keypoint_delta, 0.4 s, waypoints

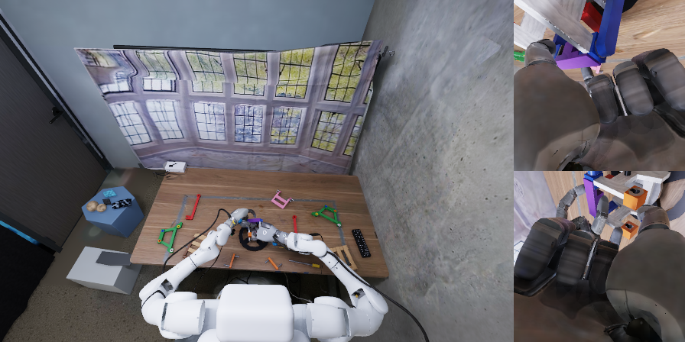R 39 1137 514, -6 86 51, 84 32 -44, 30, tips -53 -148 232, -50 -185 232, -23 -147 130, -4 -151 127, 16 -156 123. L 4 1175 615, 51 86 2, -8 2 100, 43, tips -72 140 224, -71 192 224, -30 149 127, -9 149 125, 11 154 120. Camera 1293, 1 76 65, 100 -1 0

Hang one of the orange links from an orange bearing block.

R502499501497500502504503497t500500500i500501500r500500500 L498497500499500506501500497t500500500i500500500
